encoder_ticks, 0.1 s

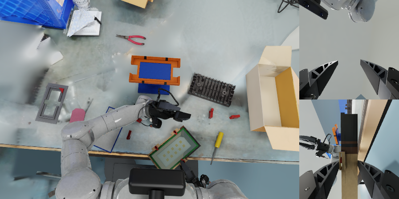R joints 20 77 -90 -101 77 12 61, 111 -128 23, 87 50 1, 0 2 -100, 44. L joints 46 -65 -10 -81 64 -46 76, 288 -95 318, -25 -61 75, -21 -72 -66, 72. Camera 99 18 1038, 31 2 -95, 5 -100 0
2281,2922,1027,900,2929,2188,2741,44,2575,1308,1932,1122,2774,1521,2915,72

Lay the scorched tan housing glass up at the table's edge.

2288,2919,1027,908,2927,2190,2744,60,2575,1308,1932,1122,2774,1521,2915,73
